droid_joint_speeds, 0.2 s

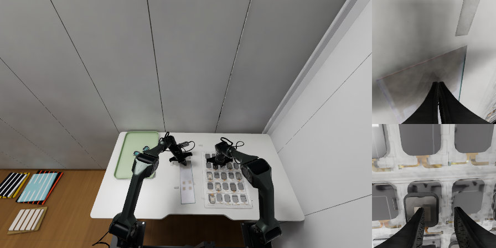R joints 21 128 -82 -6 53 26, 377 -174 27, 0 -6 -100, -1 -100 6, 30. L joints -18 144 -105 -35 65 -1, 390 47 17, -25 -47 -85, 6 -88 47, 0. Camera -78 52 977, 65 0 -76, 1 -100 1

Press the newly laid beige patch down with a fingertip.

[0.04, -0.17, -0.08, 0.05, 0.24, -0.01, 0.70, 0.00, -0.02, 0.03, -0.02, -0.02, 0.00, 1.00]
